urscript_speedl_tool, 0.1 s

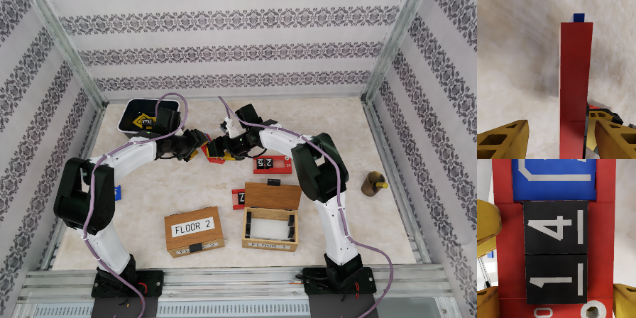R -99 809 559, -80 60 -1, 55 75 37, 70. L -156 787 584, 48 74 47, 67 -65 35, 44. Camera 893, -2 83 56, 100 3 0

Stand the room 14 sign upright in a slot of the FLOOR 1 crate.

speedl(in_tool([0.000, 0.000, 0.000, 0.00, 0.00, 0.00]), a=5) # right
rq_move(93) # right
speedl(in_tool([-0.004, 0.000, -0.008, 0.00, 0.00, 0.00]), a=5) # left
rq_move(134) # left
